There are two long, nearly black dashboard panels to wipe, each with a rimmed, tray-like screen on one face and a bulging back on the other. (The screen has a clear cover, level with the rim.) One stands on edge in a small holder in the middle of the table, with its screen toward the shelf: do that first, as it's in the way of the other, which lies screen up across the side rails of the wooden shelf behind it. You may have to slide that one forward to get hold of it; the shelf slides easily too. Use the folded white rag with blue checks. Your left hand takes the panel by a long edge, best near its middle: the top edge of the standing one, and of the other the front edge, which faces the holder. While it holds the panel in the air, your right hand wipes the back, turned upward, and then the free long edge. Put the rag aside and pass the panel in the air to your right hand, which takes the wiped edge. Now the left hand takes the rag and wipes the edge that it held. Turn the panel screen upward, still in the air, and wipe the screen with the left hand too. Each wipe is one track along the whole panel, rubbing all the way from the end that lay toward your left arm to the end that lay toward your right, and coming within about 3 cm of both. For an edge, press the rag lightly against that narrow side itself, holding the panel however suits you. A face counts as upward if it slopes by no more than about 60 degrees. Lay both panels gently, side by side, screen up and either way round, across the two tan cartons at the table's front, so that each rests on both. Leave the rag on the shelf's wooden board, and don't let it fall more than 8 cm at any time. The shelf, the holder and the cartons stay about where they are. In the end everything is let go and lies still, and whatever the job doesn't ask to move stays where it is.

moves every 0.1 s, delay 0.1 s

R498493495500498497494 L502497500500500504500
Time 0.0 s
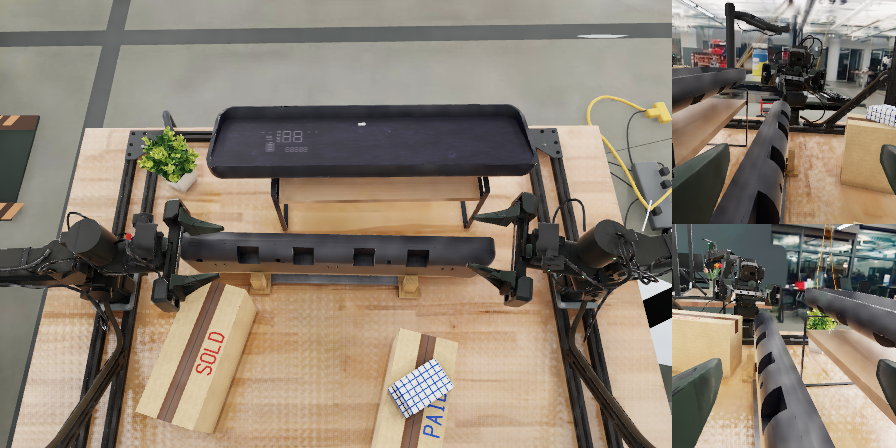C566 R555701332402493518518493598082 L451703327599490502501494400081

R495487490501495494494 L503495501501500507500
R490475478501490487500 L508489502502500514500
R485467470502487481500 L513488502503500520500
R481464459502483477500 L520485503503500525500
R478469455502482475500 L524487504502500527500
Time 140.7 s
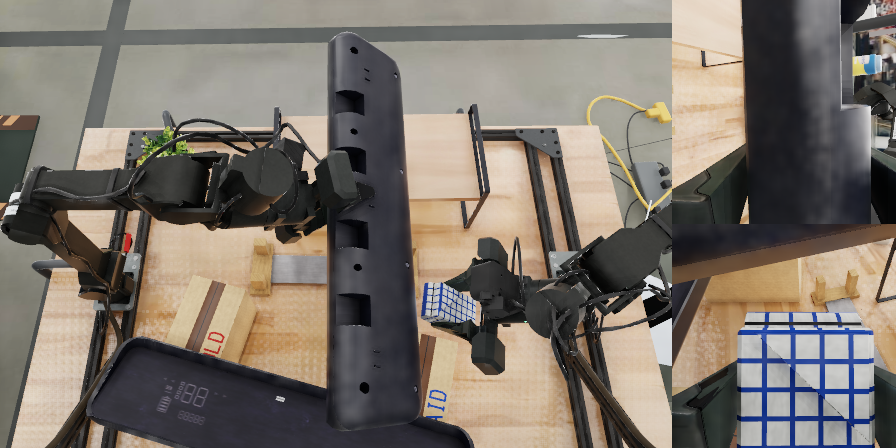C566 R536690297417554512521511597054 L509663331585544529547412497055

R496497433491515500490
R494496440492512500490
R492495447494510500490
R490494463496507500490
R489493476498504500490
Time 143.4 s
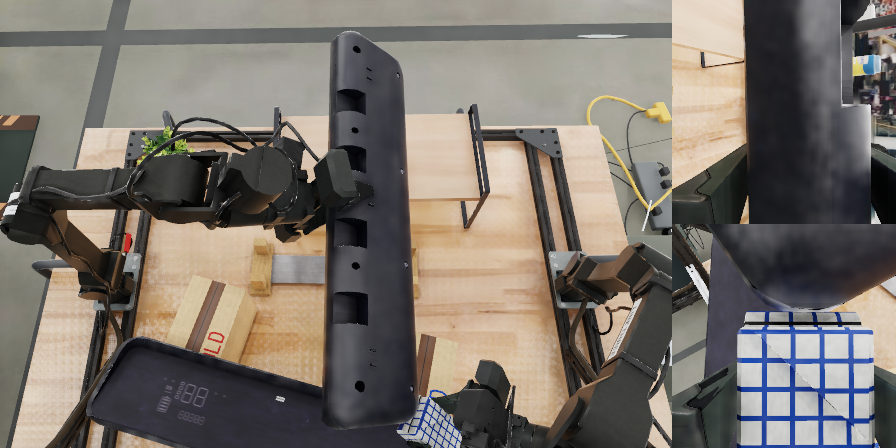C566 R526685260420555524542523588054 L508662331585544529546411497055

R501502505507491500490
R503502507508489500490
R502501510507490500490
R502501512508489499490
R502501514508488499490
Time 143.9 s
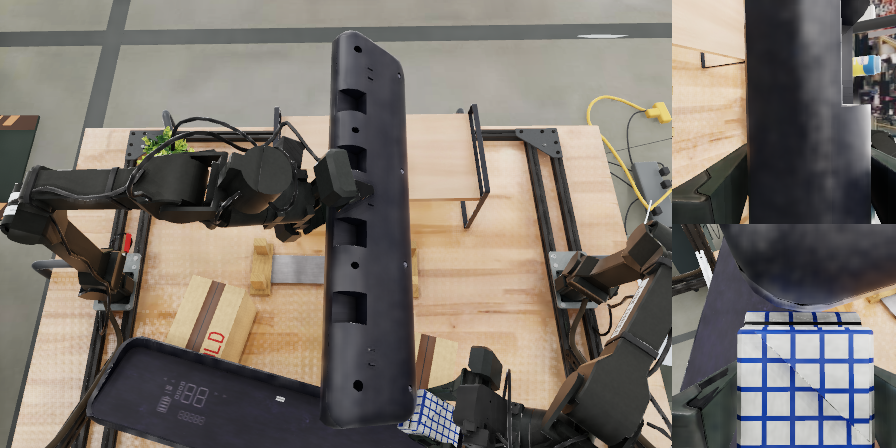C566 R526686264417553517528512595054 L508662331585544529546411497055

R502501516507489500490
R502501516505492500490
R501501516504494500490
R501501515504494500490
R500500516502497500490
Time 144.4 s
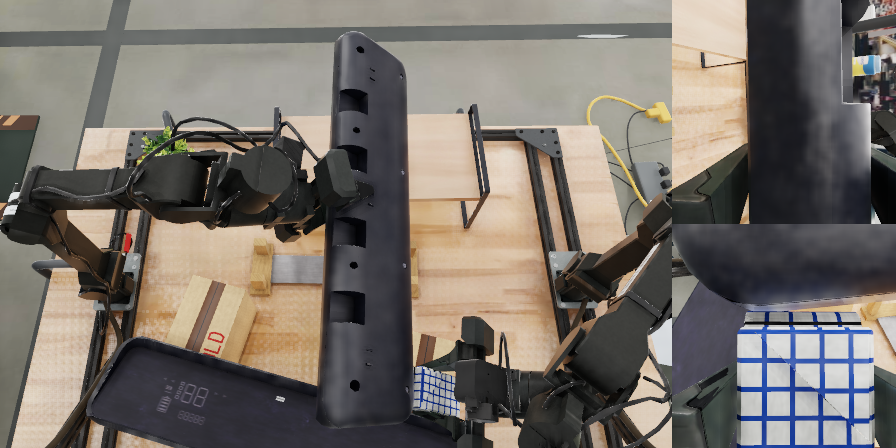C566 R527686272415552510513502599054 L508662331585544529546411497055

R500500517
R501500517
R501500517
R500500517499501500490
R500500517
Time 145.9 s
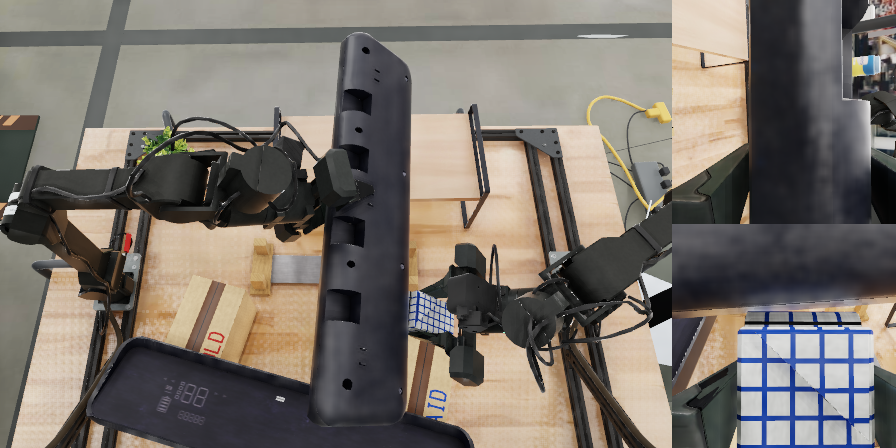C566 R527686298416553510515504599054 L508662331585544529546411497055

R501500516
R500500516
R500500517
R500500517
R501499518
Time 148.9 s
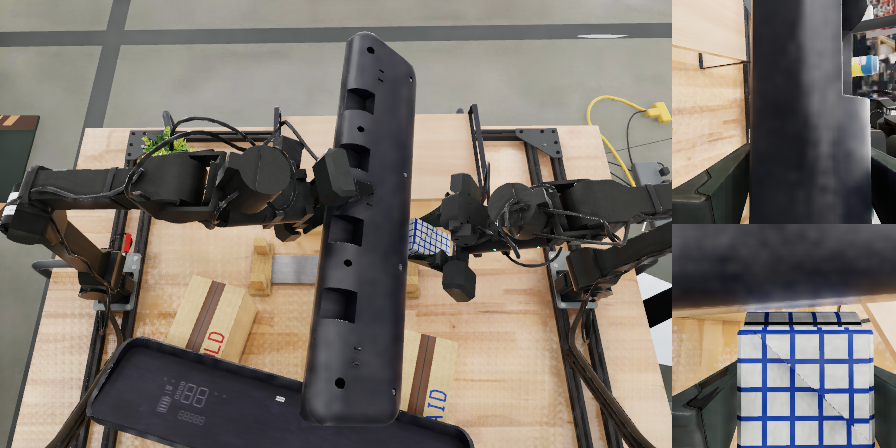C566 R528687326417554512518505598054 L508662331585543529546411497055

R501498510
R501498512
R501498515
R502499517
R502499518
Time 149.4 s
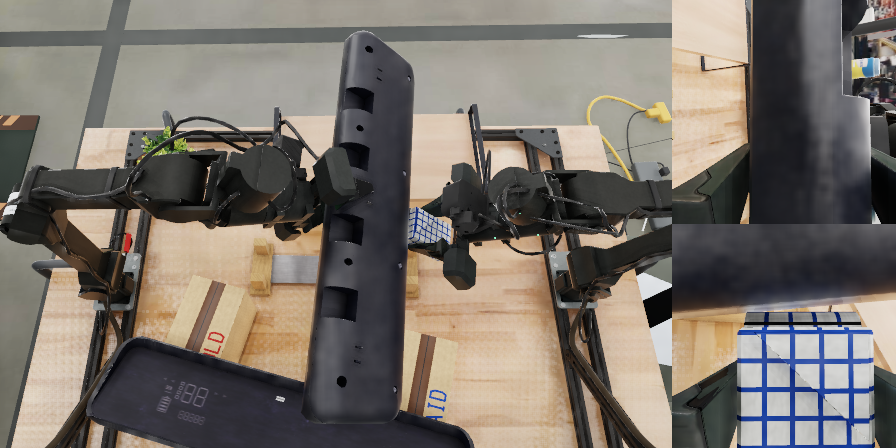C566 R529687331417554512518505598054 L508662332585543530546411497055

R502499518
R501499518
R501500518
R502499518
R502499518
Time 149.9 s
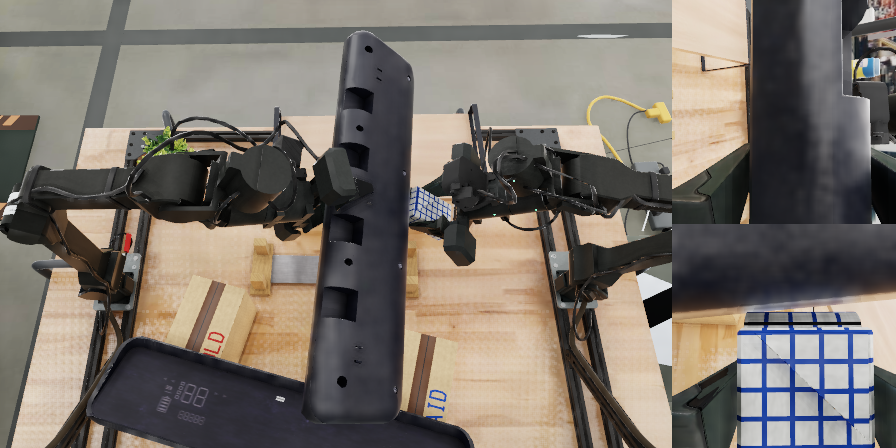C566 R530687340417554512518506598054 L508662332585543530546411497055

R501499519
R500498519
R500498519
R500498518
R500498519
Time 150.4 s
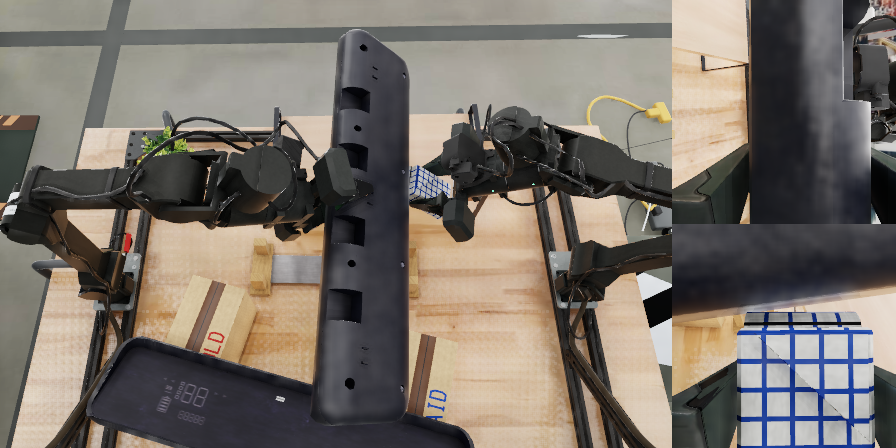C566 R530686350417554512518506598054 L508662332585544530546411497055

R500499519
R500499519
R500499518
R500498518
R500499519
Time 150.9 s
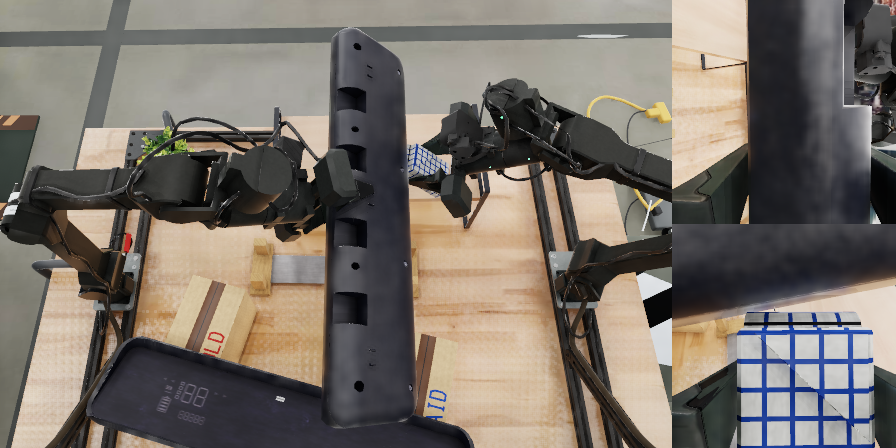C566 R530686360416553512519507598054 L508662331585544529547412497055

R500499519
R499499518
R499498518
R500498518
R500499518
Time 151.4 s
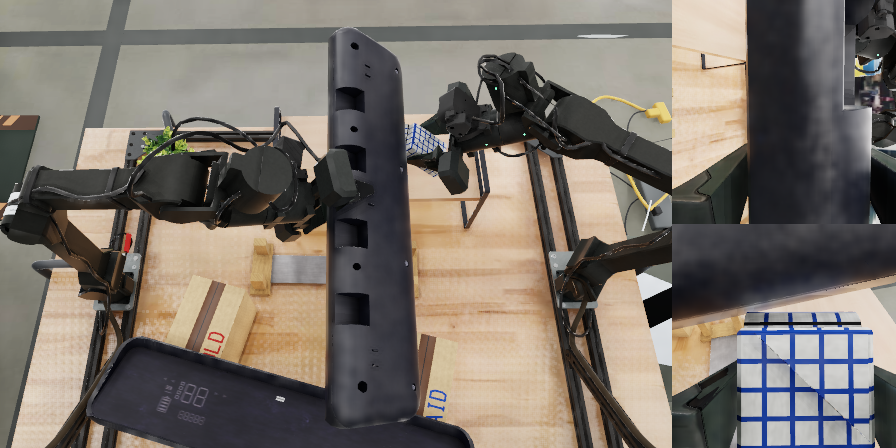C566 R530686369416553512519507598054 L508662331585544529547412497055

R500500518
R500499519
R499499518
R499499518
R500499518
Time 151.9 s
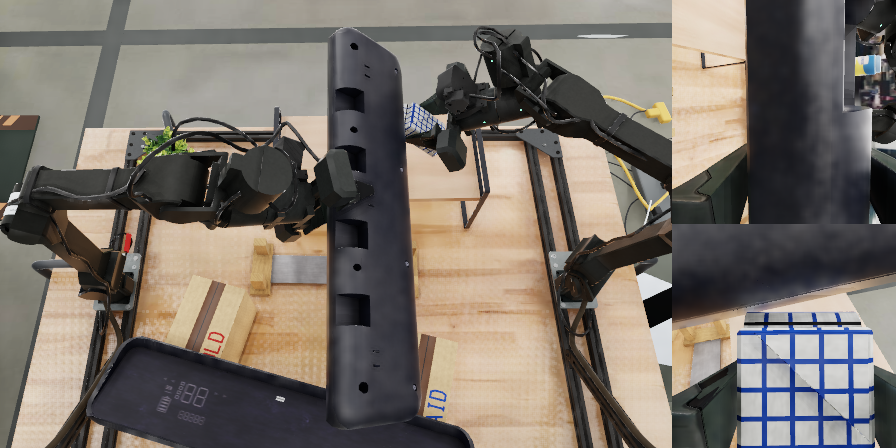C566 R530685379416553512519507598054 L508662331585544529547412497055

R499499518
R499499519
R499499518
R500499518
R499498518
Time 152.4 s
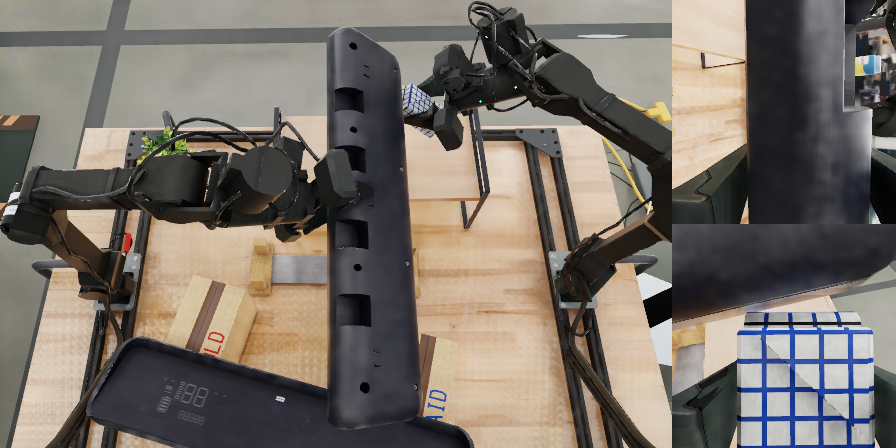C566 R529685388416553512519507598054 L508662331585544529547412497055

R499499518
R499499518
R499498519
R497497519
R494495518
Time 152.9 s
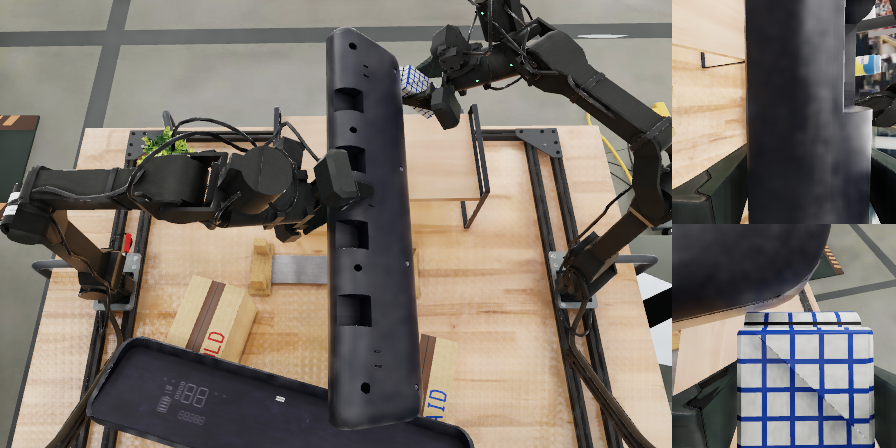C566 R529684398416553512519508598054 L508662331585544529547412497055

R492495517
R491493515
R493495510
R495496506
R497498502
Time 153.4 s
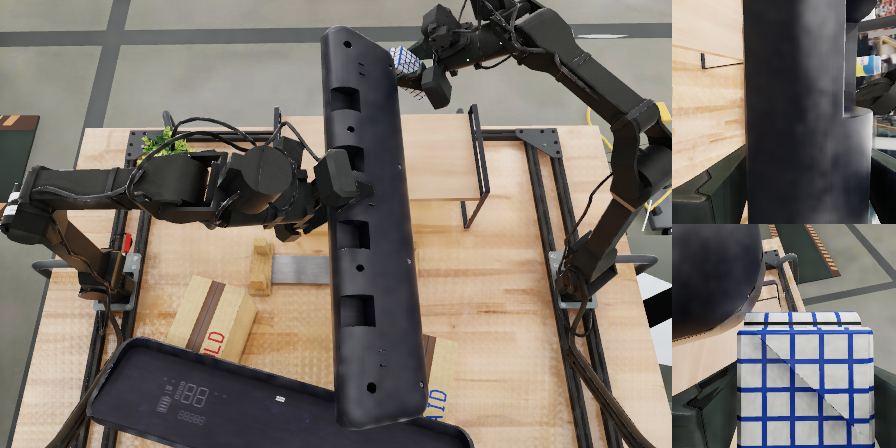C566 R525682405416553512519508598054 L508662331585544529546412497055

hold
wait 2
R499500500
R498499500
R496498502
R496497504
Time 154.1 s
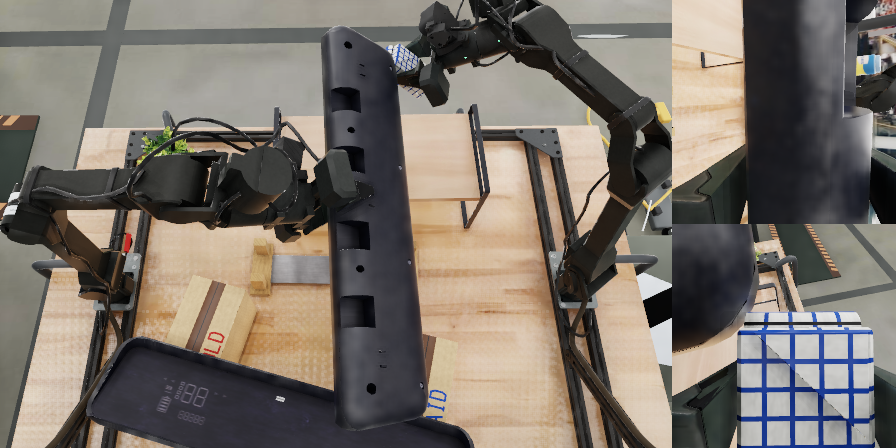C566 R524681406416553512519508598054 L508662331585544529547412497055

R495497507
R495497510
R500500510500499499490 L499500499500500499490
R505503507 L498499500
R508505491501495495490 L488500498500500496490
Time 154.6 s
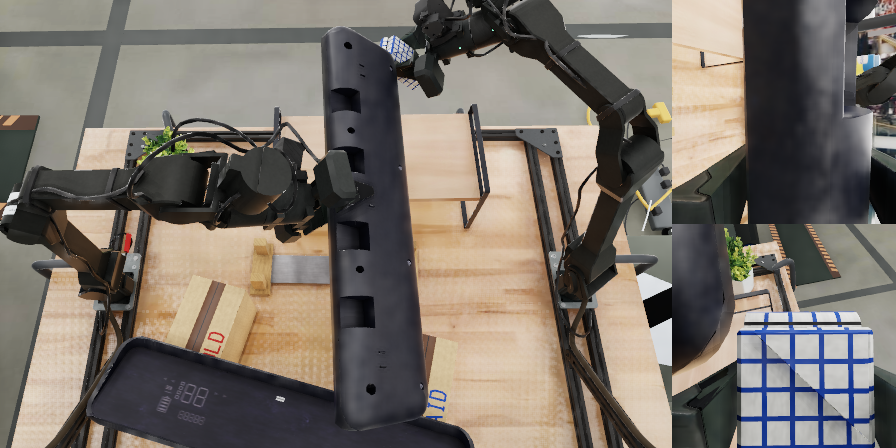C566 R523680410416554511518508598054 L508662331585543529546411497055

R507506476501491491490 L478499498500500493490
R498509458502484487490 L464499496499501488490
R491512448503482485490 L455499495499502485490
R482525447503481485490 L448498494499502483490
R477536450503482485490 L447498494499501482490
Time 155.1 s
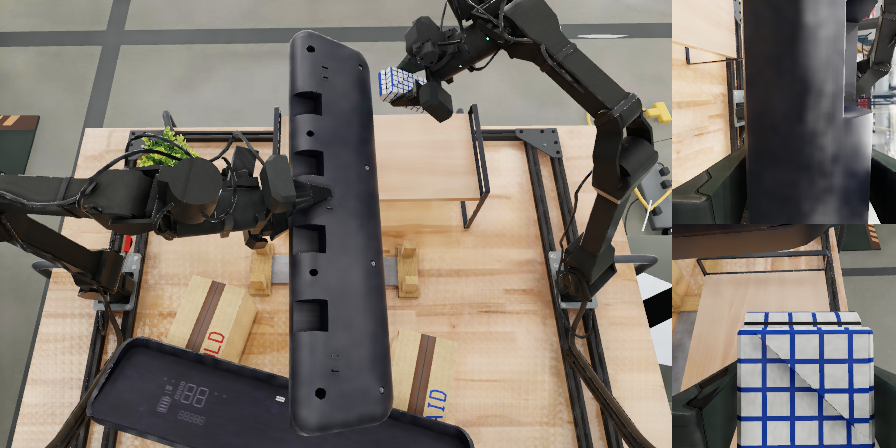C566 R522685393427568495496503600054 L492661329592527527529404497055

R472545458503485486490 L448499494499501482490
R471549464504487486490 L449500494500502483490
R475548475503492488490 L457499495500501486490
R478545483503495489490 L465499496500501489490
R485535491502498491490 L478500498500501493490
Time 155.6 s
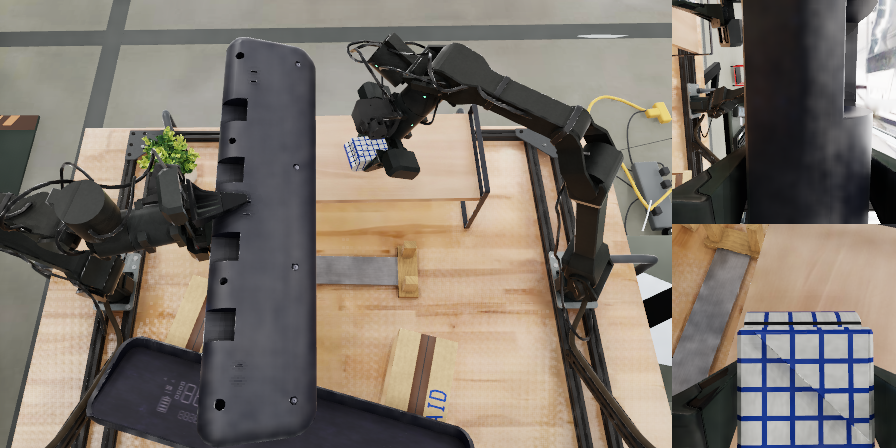C566 R509707374447584485474501597054 L468659326597500525501400497055

R490526496502499494490 L489500499500501496490
R496514499501500498522 L496499499
R499508500500500500522
R500503500500500500517
R500500500
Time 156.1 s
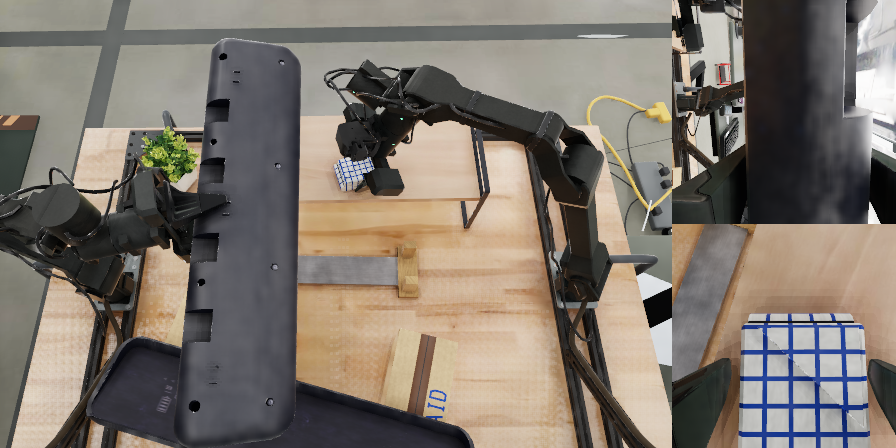C566 R506716373453587486473501596073 L464659326597495524495400497055

hold
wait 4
R502495501500500501500
R504490501499500502500
R508478502499500505500
R511470502498500508500
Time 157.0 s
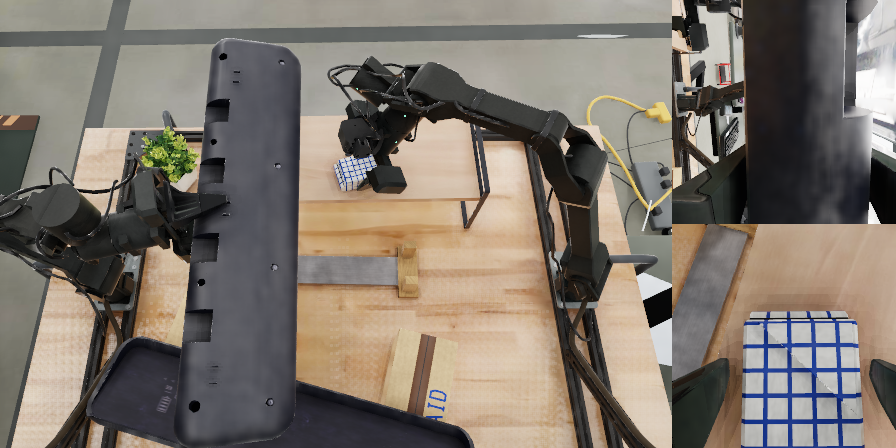C566 R507713373451586486473501596074 L464659326597495524495400497055

R509466500501496512500
R506465497504493514500
R501467492508489517506
R497470488511487520506
R495474484514485521500 L502501500
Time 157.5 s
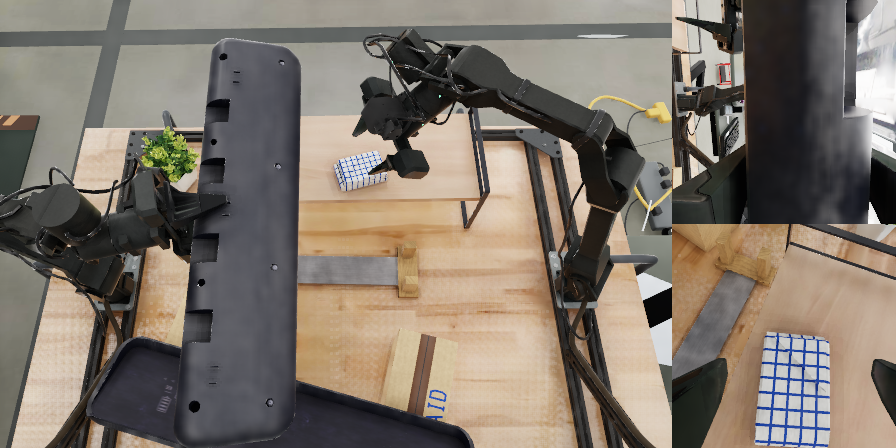C566 R510697372434573484464488593078 L464659326597495524495400497055

R496473482515485521500 L504501500
R499474480516485521500 L509501500
R501474479517485521500 L514503500500499499490
R504475479518485521500 L520504500
R506476477518485521500 L524504501500500498490
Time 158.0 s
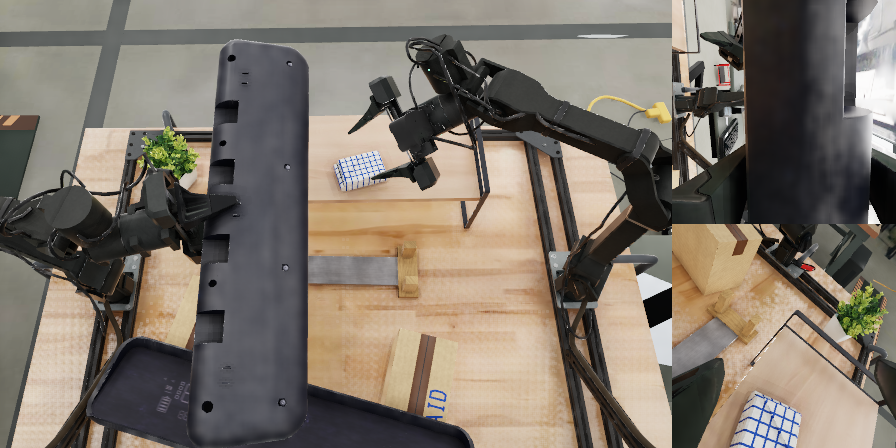C566 R509683362415549481454449573080 L468660326597494525494400497055

R509477476518486521500 L525504501
R511478475519487521500 L526504500500501498490
R514480474519488520500 L526504500500500497490
R516481474519488520500 L526503500
R519483473520488520500 L526504501500500498490
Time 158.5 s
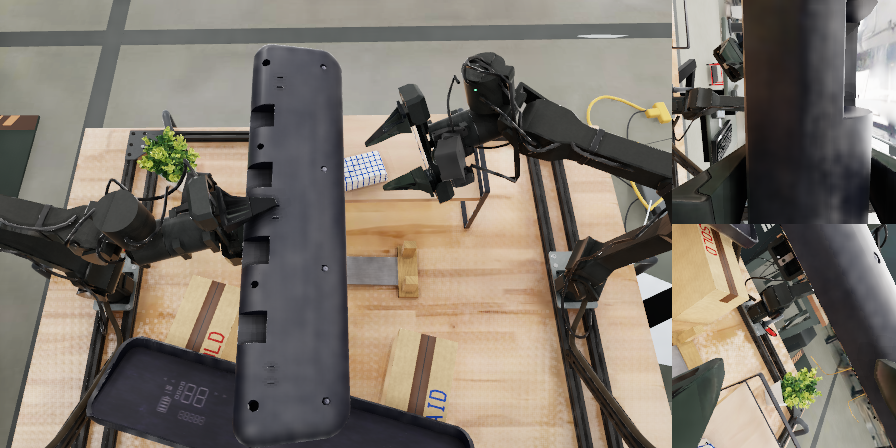C566 R514671350407524471465415541080 L481662326597491525491400498055

R521484471520489521500 L525503501500500498490
R518488473519490520500 L523503500
R516490473518491518500 L520501500500500498490
R507493477513493513500 L514501500
R499496481509496509500 L509500501
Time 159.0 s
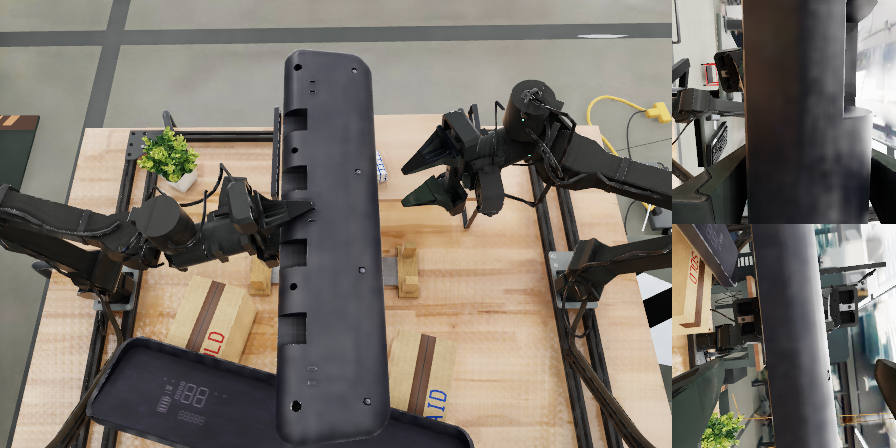C566 R523664336409504459493400506080 L492665326596489525489401498055

R494498488504498505500 L504500500
R492500494
R495499498
R498499499
hold
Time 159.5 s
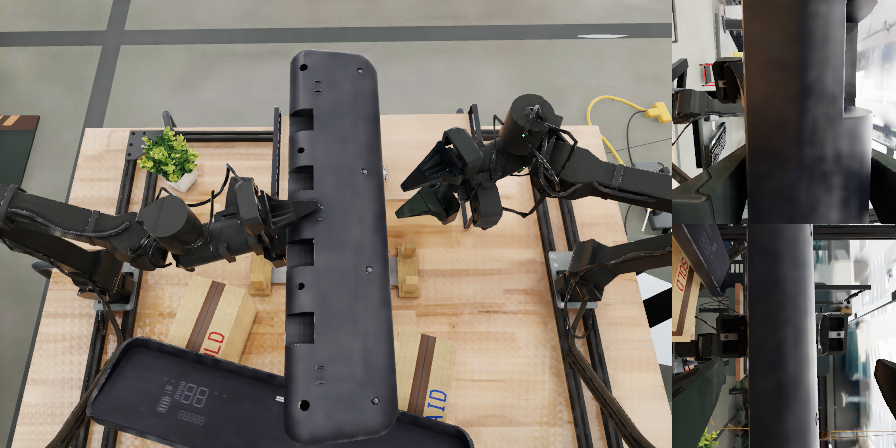C566 R521663331410501456499400500080 L494665327596488525489401498055

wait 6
R496501498
R493501497
R486501494500499499500
R480501493
R474502491501499499500
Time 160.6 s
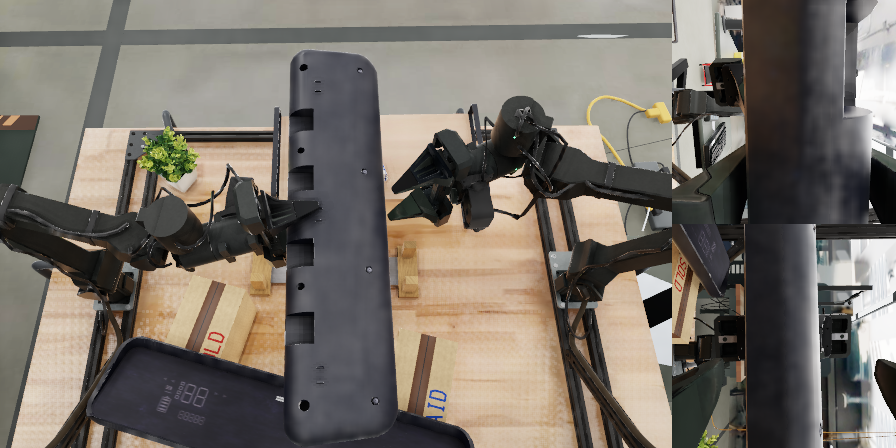C566 R517664330410501456498400501080 L494665327596488525489401498055

R471502491
R473502491501500499500
R475502491
R482501494500500499500
R487501496
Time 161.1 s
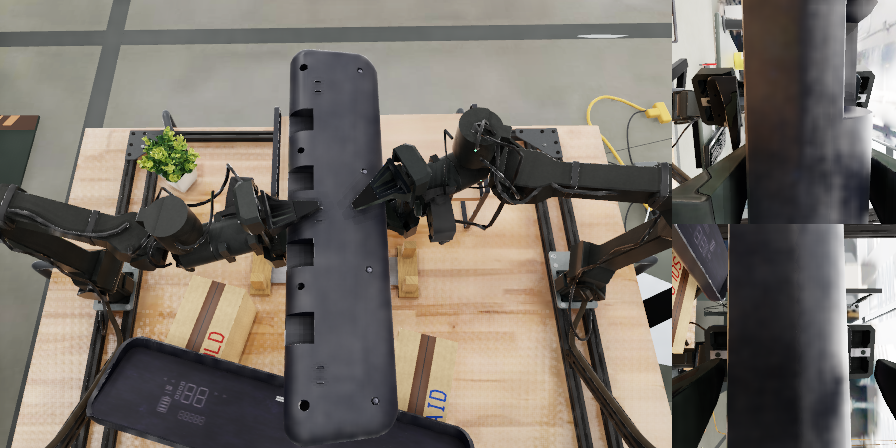C566 R504665325411504455496400499080 L494665327596488525489401498055

R494500499500500499460
R498501499500499499460
R500499500500500500472 L500501500
R500499500500500500486 L501502500
R500498500500500500486 L500503500
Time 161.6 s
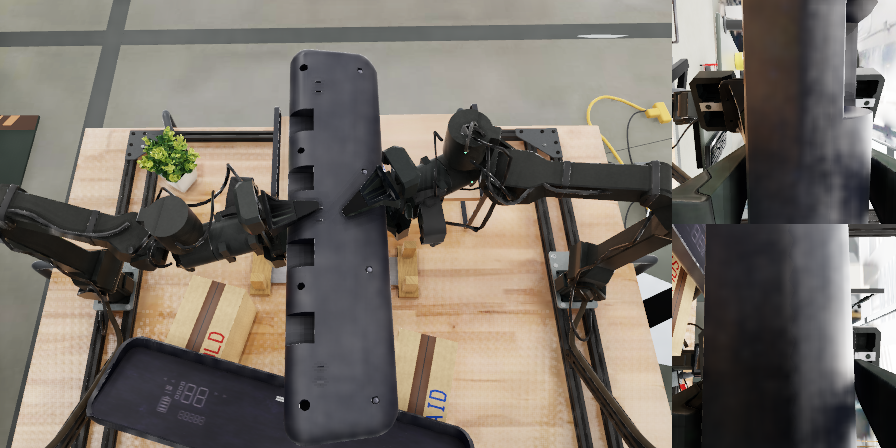C566 R502665325411504455495400499055 L494665327596489525489401498055

R500496500500500500486 L500504499
R500496500 L500506500
R500495500 L501506500
R500496500 L501506500
R500495500 L500506500
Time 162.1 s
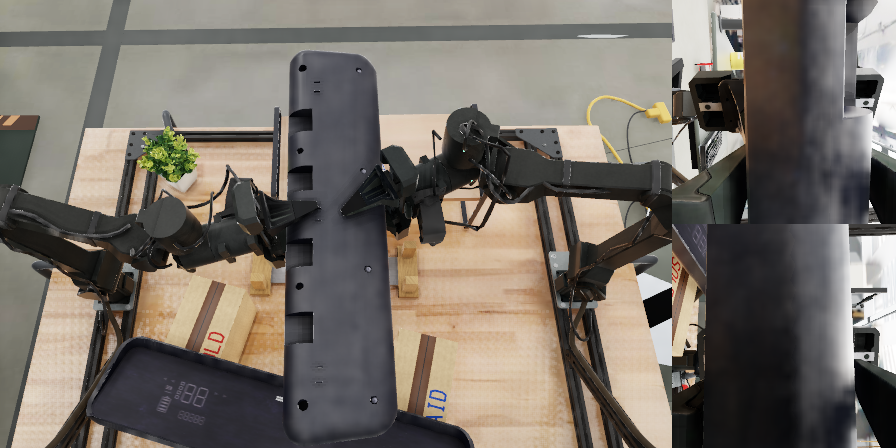C566 R501665325411506455494400500055 L494665327596486525486401498055

R500496500 L501507500
R501496500 L501505501
R501496500 L501506500
R501496500 L501505500
R501496500 L501506500
R501497500 L501506501
R501497500 L501506500
R501497500 L501506500
R500497500 L501506500
R500497500 L501506500
L501506500
R500498500 L501506500
R501498500 L501506500
L501506500
L502507500
L501506500
L501506500
L501506500
L501506500
L501506500
L501506500
L501506500
L501506500500500501527
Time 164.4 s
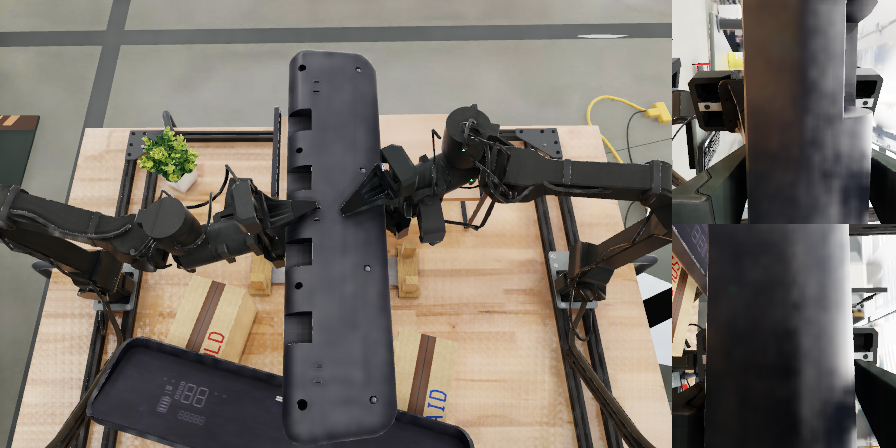C566 R501664325411506455494400500054 L494665327596486525486401498055

L501506500500500501527
R500500500500500500488 L501506501500500501521
R500499500500500500487 L502509500
R502498500500500500487 L497510499
R503498499 L493510498
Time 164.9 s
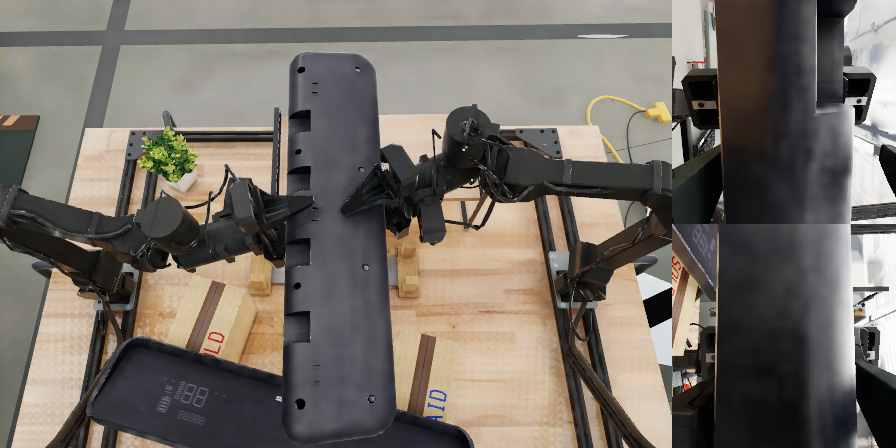C566 R501665325411506455493400500053 L493664326596484524484401498081

R514497499 L482512496
R524495499 L472512493
R537493500 L472514492503499505500
R545492499 L475514494506499507500
R550492499500500499490 L492511499512498511495
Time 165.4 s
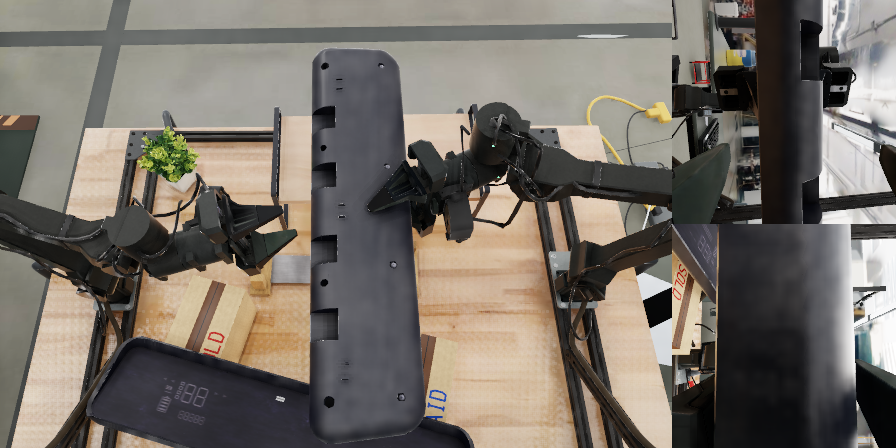C566 R513662325411506455493400500053 L482666323596485524485401497081

R551492499 L507512503517497514495
R549492500 L522511508521497518500
R547492500500501500490 L531512510523498521500
R537494499 L534514514524499522500
R527497499 L533515517523500523500
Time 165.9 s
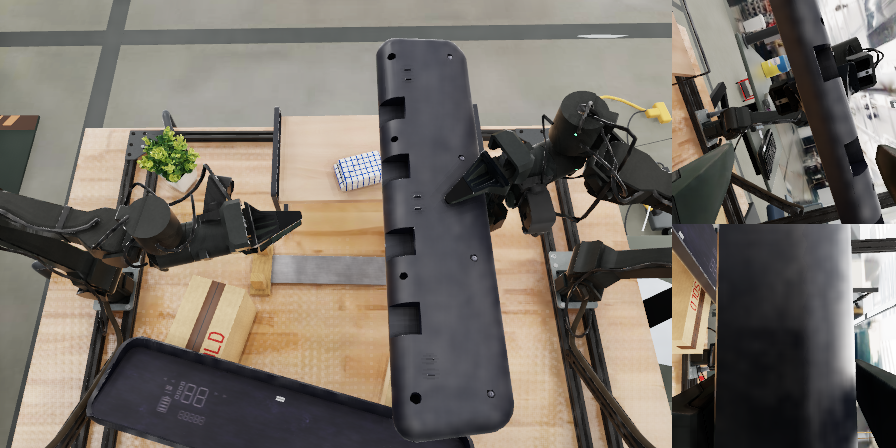C566 R537657326410506456493400501053 L489668326597501525510407465077

R513498499 L532519520522501524500
R505499500 L530521522522502524500
R501500499 L528523525521504524500
L527526527520505525500
L524529530519507526500
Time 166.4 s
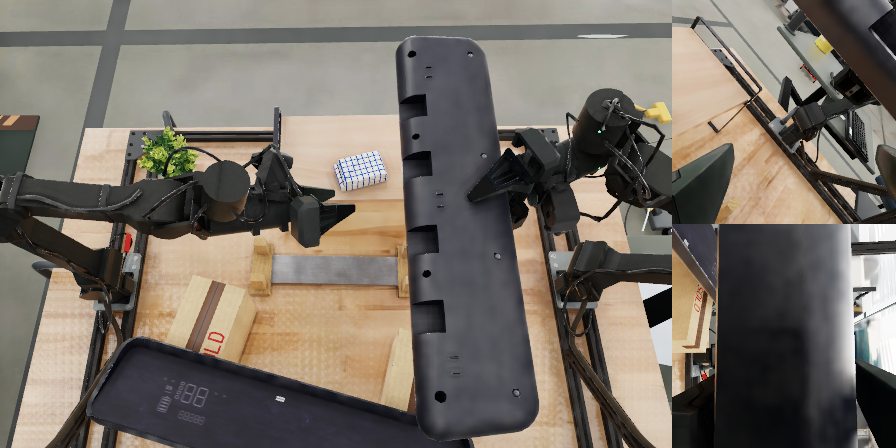C566 R542656326410505457493400502053 L505676339592531526540439431077

L522531533518508526500
L518534536516509527500
L515536537514511527500
L510538540512513527500
L506542542510514527500
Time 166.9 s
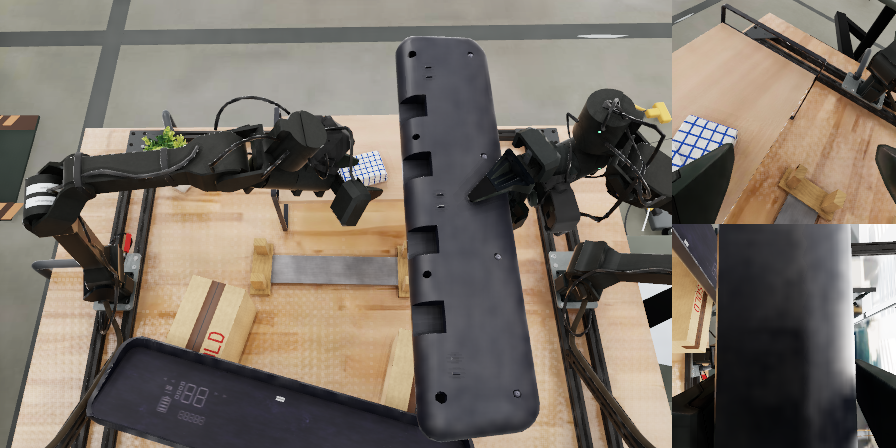C566 R542656325410505457493400501053 L513688355578558523544475414077

L501540539508514525500
L498538536506514522500
L496530525503511516500
L496523517501507512500
L497515507499503507500
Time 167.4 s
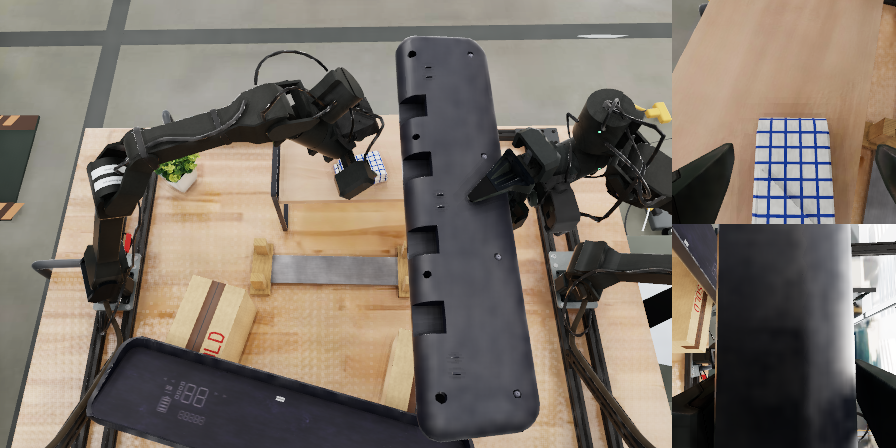C566 R542656325410505457493400501053 L513703373560578515527498404077

L498510502499501504500
L498507499
L498507500
L498508500
L498507500
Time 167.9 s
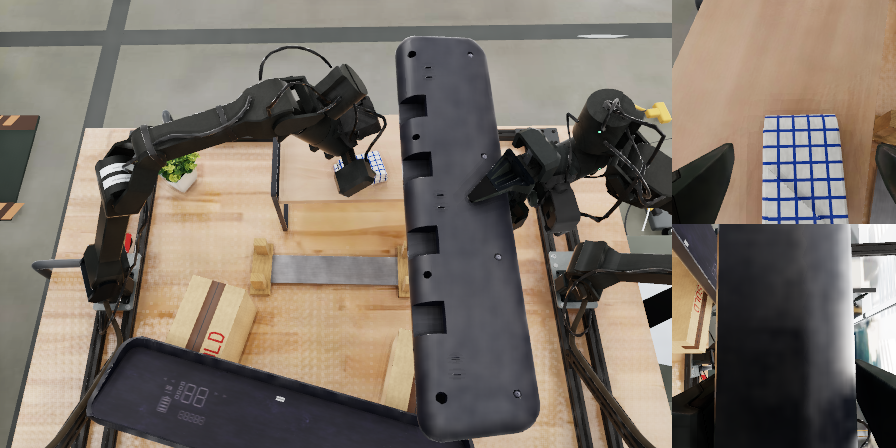C566 R542656325410505456493400501053 L513704374559580514525498403077

L498508500
L498508500
L498508499
L498507500
L498507500
L498508499
L498508500
L498508499
L498508500
L498508500
L498508500
L497508500
L497508500
L498508500
L498507500
L498506500
L498508499
L498507500
L498507500
L498508499
L497510499499500503500
L496514500499499505500
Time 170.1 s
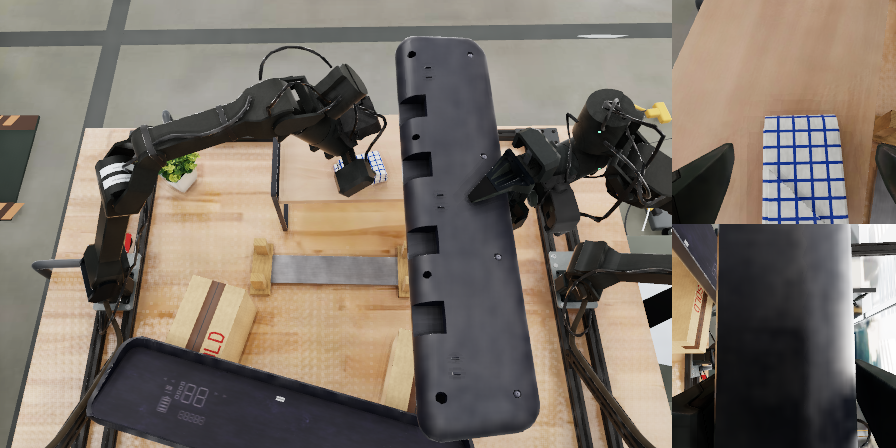C566 R542656325410505456493400501053 L513704374558580514525498403077

L498521500498499506500
L500527500497499508500
L504530501497499508500
L506531502498499508500
L505525502498500506500
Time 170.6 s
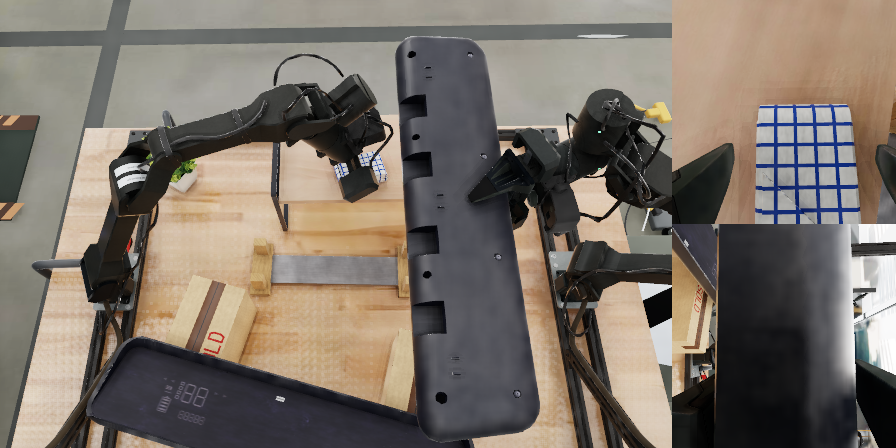C566 R542656325410505456493400501053 L514712374552585512526498404077

L503521501498500505500
L500514501499500504464
L498510499499500503464
L497507500499500503476
L497507500499500503487
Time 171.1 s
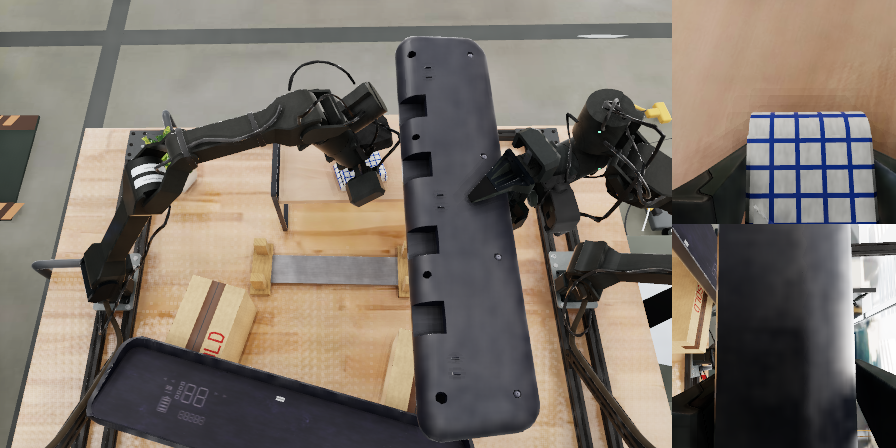C566 R542656325410505456493400501053 L516717374549587511527497404054

L497507499500500502487
L497508499500500502487
L497507500
L497507500
L497508499
